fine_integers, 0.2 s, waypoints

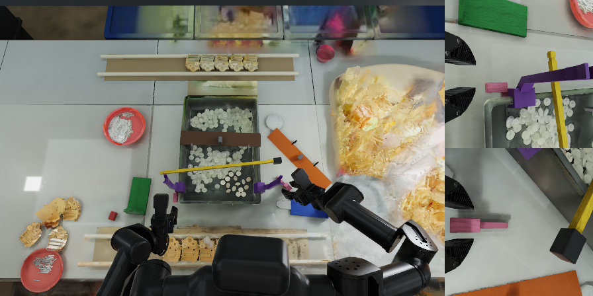R 388 -236 28, 38 33 -86, 65 -76 0, 40. L 278 274 117, 51 3 -86, -2 -100 -5, 31. Camera 74 59 1389, 35 0 -94, 0 -100 0
38832,-23649,2773,-26918,-9875,-7284,3964,27849,27439,11665,-29922,522,-8226,3072

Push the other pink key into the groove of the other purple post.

38949,-23769,2784,-26914,-9833,-7267,0,28623,24240,12318,-30272,2306,-8492,4992
